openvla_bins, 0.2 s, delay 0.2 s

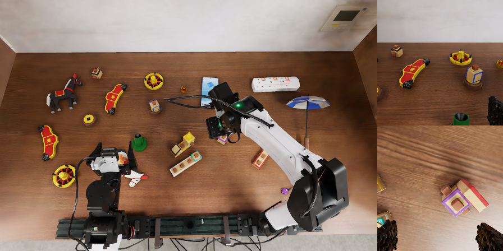R 112 12 800, -7 18 98, 97 -21 11, 62. L -235 65 725, -6 -86 51, 100 -3 6, 94. Camera 860, 1 -39 -92

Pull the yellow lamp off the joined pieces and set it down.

110 132 127 129 121 111 170 128 128 128 128 128 128 255
